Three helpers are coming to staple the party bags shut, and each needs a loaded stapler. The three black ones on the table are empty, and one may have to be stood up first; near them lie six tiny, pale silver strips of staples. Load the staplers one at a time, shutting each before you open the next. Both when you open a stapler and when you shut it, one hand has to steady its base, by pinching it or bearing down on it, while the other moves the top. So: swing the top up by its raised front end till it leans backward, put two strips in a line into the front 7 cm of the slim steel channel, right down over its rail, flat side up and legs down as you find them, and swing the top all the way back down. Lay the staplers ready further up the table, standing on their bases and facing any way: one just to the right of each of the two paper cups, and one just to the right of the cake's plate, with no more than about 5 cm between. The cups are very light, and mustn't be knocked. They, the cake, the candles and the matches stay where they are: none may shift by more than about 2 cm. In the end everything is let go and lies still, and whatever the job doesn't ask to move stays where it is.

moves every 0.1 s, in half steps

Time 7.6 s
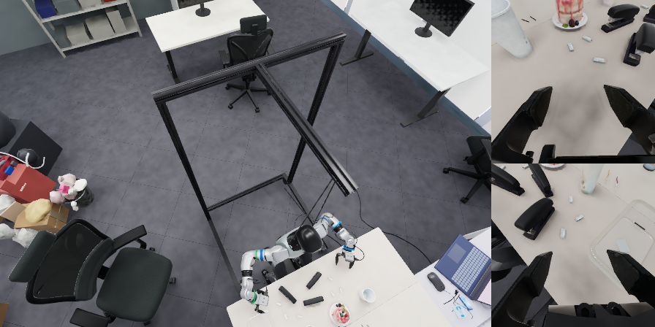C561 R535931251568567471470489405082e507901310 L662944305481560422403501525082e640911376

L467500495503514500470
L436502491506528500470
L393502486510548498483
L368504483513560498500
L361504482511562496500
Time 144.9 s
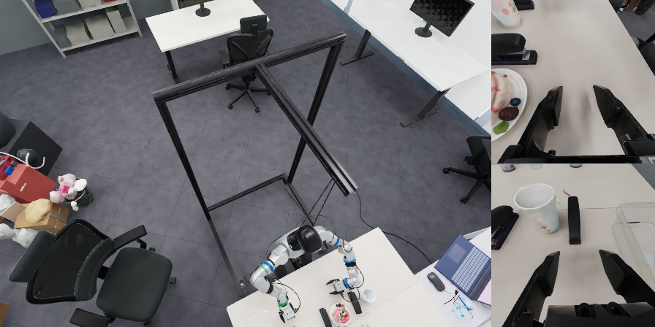C561 R568935231534560427410499457059e519880279 L633947272428567479471498596049e654899324

hold
hold
hold
hold
hold
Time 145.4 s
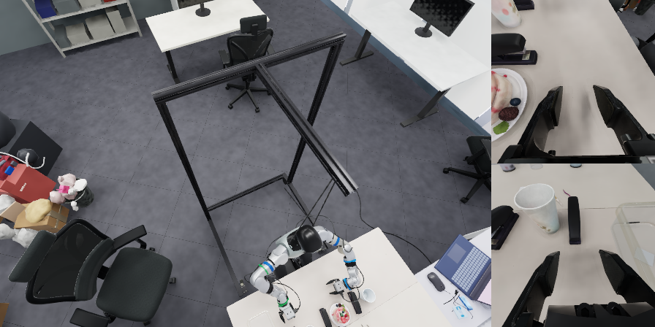C561 R568935231534560427410499457059e519880279 L633947272428567479471498596049e654899324

done
